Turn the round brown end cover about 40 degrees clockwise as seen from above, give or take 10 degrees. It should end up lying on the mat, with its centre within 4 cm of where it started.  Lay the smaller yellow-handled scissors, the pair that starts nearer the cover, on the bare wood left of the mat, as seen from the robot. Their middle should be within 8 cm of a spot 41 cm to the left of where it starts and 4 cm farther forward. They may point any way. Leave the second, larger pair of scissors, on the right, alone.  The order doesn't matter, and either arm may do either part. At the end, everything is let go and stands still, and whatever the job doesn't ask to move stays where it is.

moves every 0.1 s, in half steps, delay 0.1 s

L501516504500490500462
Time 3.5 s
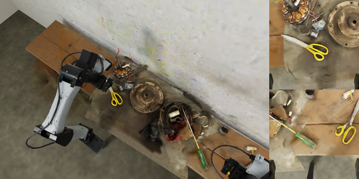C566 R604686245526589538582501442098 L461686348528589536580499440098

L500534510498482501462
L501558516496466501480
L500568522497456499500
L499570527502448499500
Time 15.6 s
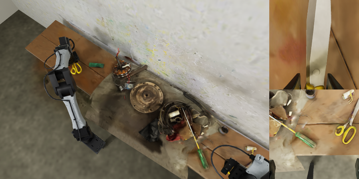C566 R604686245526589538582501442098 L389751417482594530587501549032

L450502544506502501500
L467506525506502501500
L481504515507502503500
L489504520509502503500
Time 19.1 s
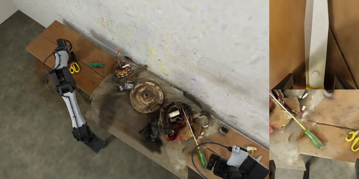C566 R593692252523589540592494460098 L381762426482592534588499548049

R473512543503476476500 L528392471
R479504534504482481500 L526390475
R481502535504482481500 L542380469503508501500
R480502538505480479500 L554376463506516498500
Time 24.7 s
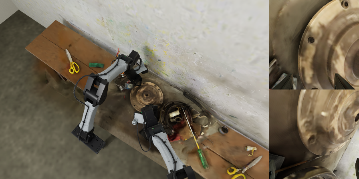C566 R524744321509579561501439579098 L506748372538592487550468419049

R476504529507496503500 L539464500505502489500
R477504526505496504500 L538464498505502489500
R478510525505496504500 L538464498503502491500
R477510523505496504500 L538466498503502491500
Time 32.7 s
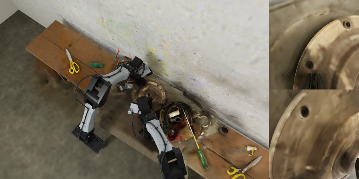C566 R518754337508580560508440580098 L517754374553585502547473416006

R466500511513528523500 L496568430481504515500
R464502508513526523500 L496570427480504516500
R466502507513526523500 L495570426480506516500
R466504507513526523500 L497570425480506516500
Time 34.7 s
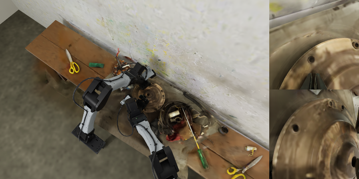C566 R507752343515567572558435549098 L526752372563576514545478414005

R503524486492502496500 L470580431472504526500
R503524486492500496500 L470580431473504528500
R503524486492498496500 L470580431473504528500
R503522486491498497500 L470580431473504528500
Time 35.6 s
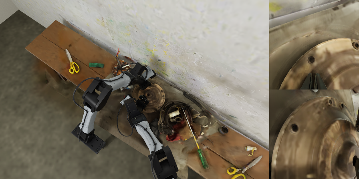C566 R508752343517567572559434547098 L526752372563576513545478414005

R500514490494498499500 L467580435475504527500
R498510494 L467580435475504527500
R498508494 L467580435475504527500
R498508494 L467580435473504528500
R498508494 L467580435475504527500
R501508494 L467580435475504527500
R501508494 L467580435473504528500
R499508496 L467580435473504528500
R499498496 L467580435475504527500
R502490496 L467580435475504527500
R503484498 L467580435473504528500
R503482498 L467580435473504528500
R503482498 L467580435472504526500
R503482498 L467580435474504525500
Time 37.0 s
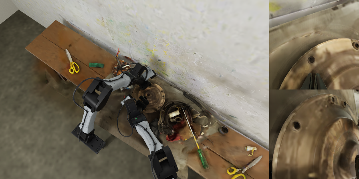C566 R508753342518568571558434548098 L526752372563576513545478414005

R502484499498502501500 L469580434474504525500
R501488502501504502500 L471580433475504524500
R498492504506510505500 L474580430477504523500
R494496509510516508500 L476580427479502522500
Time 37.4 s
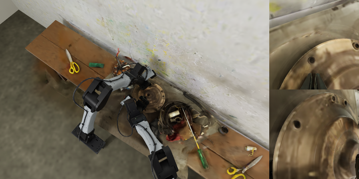C566 R508753342518568571559435548098 L526752372564576514545478414005

R494494509510516508500 L477580428477504523500
R499494513511514505500 L474580430477504526500
R497492514509510503500 L471580437477504526500
R497492514508508502500 L468580439477502526500
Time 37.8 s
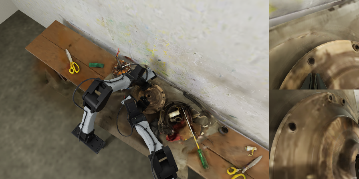C566 R509753341520568570563436544098 L527752370565575514545478413005

R497492514508506502500 L468580439475502527500
R495492513510504500500 L468580439475502527500
R495492513510504500500 L468580439475502527500
R496492515508504502500 L468580439475502527500
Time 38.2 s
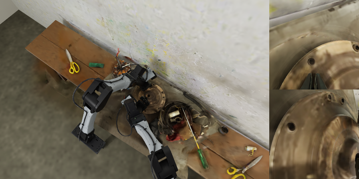C566 R509753341521568570563435543098 L527753370565575515545478413005

R497494514507502503500 L468580439475504527500
R500494510505500504500 L468580439475504527500
R501494504 L468580439475504527500
R499496506 L468580439475504527500
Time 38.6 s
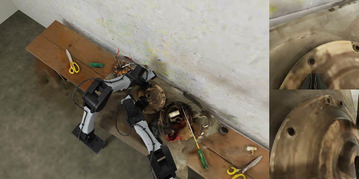C566 R508753342522567571563435541098 L527753370565575515545478414005

R495498493501496502500 L468580439475504527500
R493502483497492499500 L468580439475504527500
R492502471492484496500 L468580439475502527500
R494502460484476491500 L468580439475504527500
R503502454479470488500 L468580439475504527500
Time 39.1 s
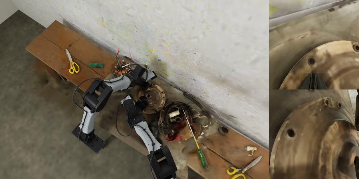C566 R508753342521565573563434540098 L527753370565575515545478414005

R507502449474466484500 L468580439475504527500
R513502452473464482500 L468580439475504527500
R515504455472464480500 L468580439475504527500
R524506461472464480500 L468580439475504527500
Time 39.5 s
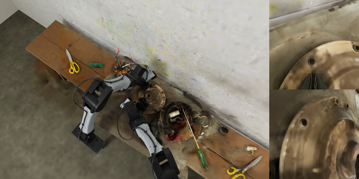C566 R507753339515567572554433551098 L527753370565575515545478414005

R533506463474464479500 L468580439475504527500
R537508470474466479500 L468580439475502527500
R540510473475470478500 L468580439475504527500
R535510481479476483500 L468580439475504527500
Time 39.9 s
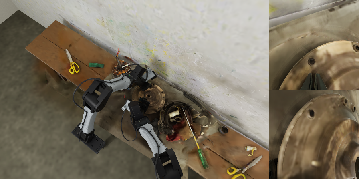C566 R509753338509571570542434562098 L527753370565575515545478414005

R533510485480482485500 L468580439475504527500
R531508488482488488500 L468580439475504527500
R532506493483492490500 L468580439475504527500
R530502498486494490500 L468580439475502527500
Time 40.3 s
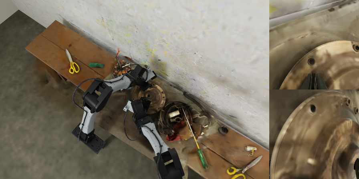C566 R511753338506573568535435567098 L527753370565575515545478413005

R531498503490496492500 L468580439475502527500
R531494503492498491500 L468580439475504527500
R533488502493500493500 L468580439475504527500
R533480502494502492500 L468580439477504526500
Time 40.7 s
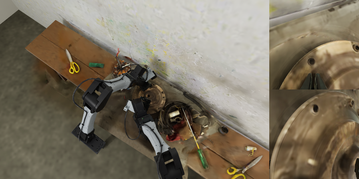C566 R511754338505575565533437570098 L527753370565575515545478414005

R533474502495502493500 L468580439475504527500
R528468502498502494500 L468580439475502527500
R525462505 L466580441475502527500
R523462506 L466580441475502527500
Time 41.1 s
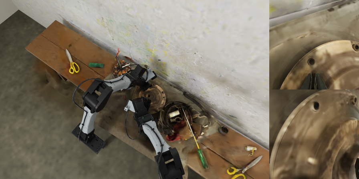C566 R512754338506577563532439572098 L528753370565575514545478413005

R522462507 L468580442477504526500
R520462508 L468580442477504526500
R518460509 L468580442477504526500
R518462509 L468580442475502527500
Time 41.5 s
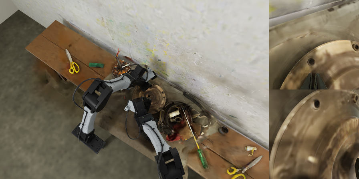C566 R513754337507578562531439573098 L528753370565575514545478414005

R517462510 L468580442475502527500
R513462513506502498500 L466580443477502526500
R509462513509502499500 L466580443477504526500
R503462515510502500500 L464578444477504526500
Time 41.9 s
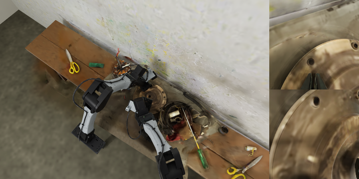C566 R515754336508580560530441575098 L528753370565575514545477414005

R499462516511502502500 L464578444477502526500
R499464516512502504500 L464578444477502526500
R499464516512502504500 L464580444476502529500
R497466517512502504500 L464580444475502527500
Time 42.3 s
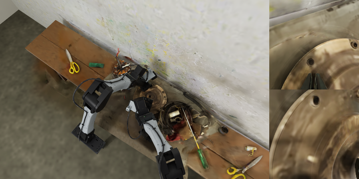C566 R515754336509580559530441575098 L528753370565575514545477413005

R499468516511502502500 L464580444475502527500
R499472516511502502500 L464580444475502527500
R497476514511502502500 L463580443475504527500
R497480514509500503500 L463580443475504527500
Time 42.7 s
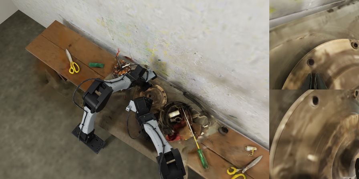C566 R515752336509580560530441575098 L528752370565574515545478413005

R497484514508500502500 L464582440473504528500
R497490514508502502500 L462582441473504528500
R499492513508502502500 L461582440473504528500
R499492513508502502500 L463582438473504528500
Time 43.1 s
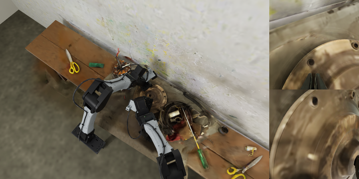C566 R515751336508579561530440574098 L528752370565574515545478413005

R496494515508506504500 L463582438473504528500
R493496515509510506500 L463582438473504528500
R489498520511520509500 L463582438473504528500
R483502521515528511500 L463582438473504528500
R479506526516534513500 L463582438473504528500
R480516524516536513500 L460584435472504529500
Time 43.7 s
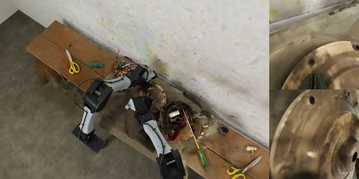C566 R514749338510577563538438569098 L529752371566573517545479413005

R488530521510530510500 L460586431470504530500
R494548516507530507500 L457590427467506530500
R496554515505530507500 L458590425465506531500
R499554513505528504500 L458590425465506531500
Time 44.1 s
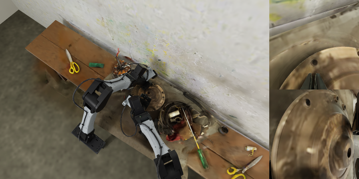C566 R510745340512573567549436560098 L529751372566573519546481413005

R501552512504528502500 L458590425465506531500
R507550510504526502500 L458590425465506531500
R508550509502522499500 L458590425465506531500
R512550504498518497500 L458592425465506531500
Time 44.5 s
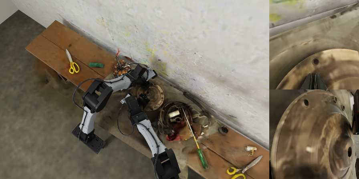C566 R508746342515571569556436552098 L529751372566573519546481413005

R514550503497514495500 L458592425465506531500
R517552500495512493500 L458592425465506531500
R519554499494510492500 L457592423465506531500
R519554499494510492500 L458592425465506531500
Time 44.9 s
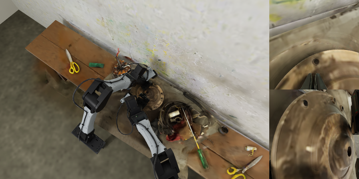C566 R507746342516570570559436550098 L529751372566573519546481413005

R519550499494510492500 L458592425465506531500
R520544498494510492500 L458590425467506530500
R519536496495508493500 L459590426467506530500
R520526498495508493500 L460588428469506529500
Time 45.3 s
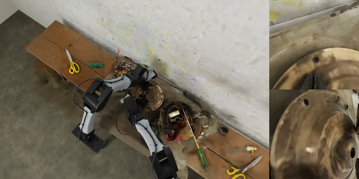C566 R507749342517570569559437550098 L528751372565574518546480413005

R520522498497506495500 L461588430469506529500
R520522498497506495500 L461588430469506529500
R519528492495506493500 L461588430469506529500
R517534486495506493500 L461588430469506529500
R516538481495506493500 L463582436469506529500
R516542477495506493500 L466574441469506529500
R512538472495506493500 L472564449469506529500
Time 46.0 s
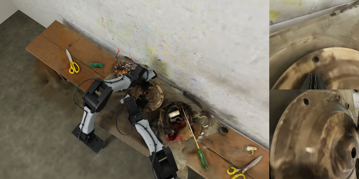C566 R507750342518570569559436549098 L528752372565574517546480413005

R507532471494506495500 L477552460470506528500
R498524465494504495500 L485540474473506524500
R489520459492502496500 L490528485478506520500
R478518450489498495500 L494506495481504518500
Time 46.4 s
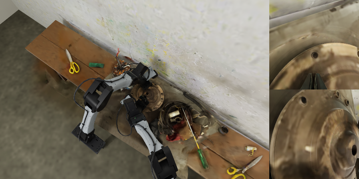C566 R508752342521567571560434545098 L528752371561578512547477415005

R469514441486496497500 L498486504483504514500
R460504435484494499500 L490460500488504511500
R457500430483492500500 L481438496493504505500
R459514429477490499500 L475446493497504502500
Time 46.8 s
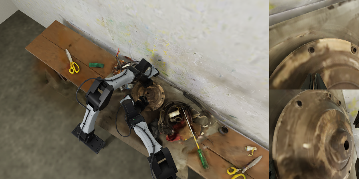C566 R508747341525562574562431538098 L528748371556583505547474416005

R461512415471488496500 L456430489
R466510402462486494500 L444406490505502497500
R479520395458484492500 L445412487507502495500
R485530396458484492500 L452434487507502495500
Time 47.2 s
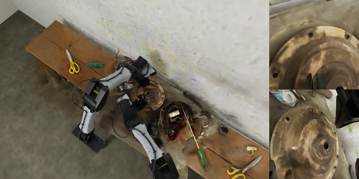C566 R505734339525558578564430531098 L521741368554584503548473417005

R491552402457484491500 L467462487503504498500
R491580406453484488500 L475482488
R488596409452482487500 L480484492
R486598413452482487500 L482476495502504496500
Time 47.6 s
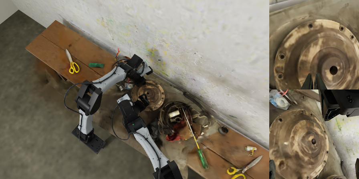C566 R506725335525556579565430529098 L515736366553585503548473416005

R484590414453482488500 L483470497505504494500
R482580418457482491500 L486466500505502494500
R484576416457482491500 L486470497505502494500
R482580420457482491500 L491472501505502494500
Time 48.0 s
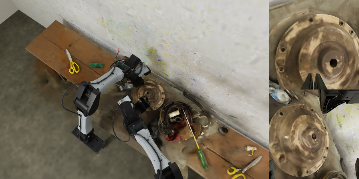C566 R508724333525557578565430530098 L513735365553585503548473417005

R480586424457482491500 L496478501505502497500
R479594427456482489500 L498480504505502497500
R477598428456482489500 L499480503505502497500
R477598428456482489500 L501480504507502495500
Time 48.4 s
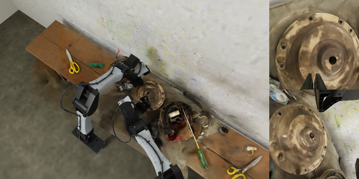C566 R508723332525557578565430530098 L512735365553585503548472417005

R479598430456482489500 L501478504507502495500
R480588436457484491500 L501480504507502495500
R488568450465486495500 L501486504
R498550465473492496500 L501494504
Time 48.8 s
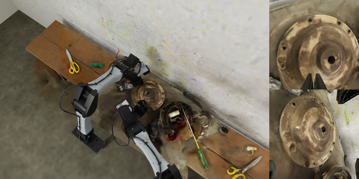C566 R505729327523563574561431539098 L512733365554584504547474416005

R504540473479496498500
R505528482485498496500
R505518489491498497500
R504510495
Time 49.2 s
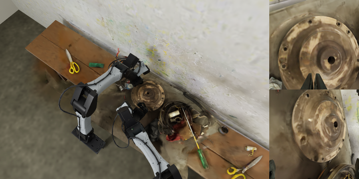C566 R505733323522569569560435547098 L512732365555583504546474415005

R504506499
R503504501
R504504502
R501502502
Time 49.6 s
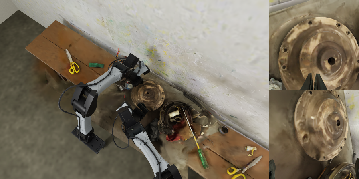C566 R505734323521570568559435548098 L512732366555583505546474415005

R501502502
hold
hold
hold
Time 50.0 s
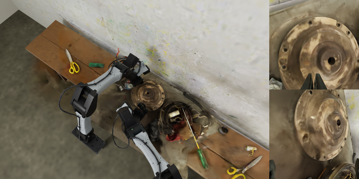C566 R505734323522570568559435548098 L512732365555583505546474415005

hold
hold
hold
hold
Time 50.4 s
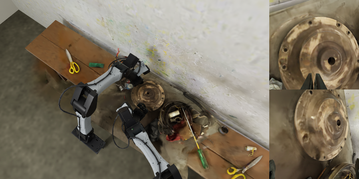C566 R505734323522570568559435548098 L512732365555583505546474415005

hold
hold
hold
hold
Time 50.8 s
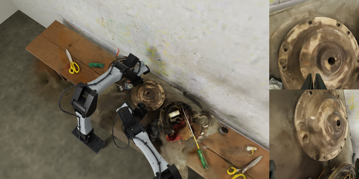C566 R505734323521570568559435548098 L512732365555583505546474415005

done
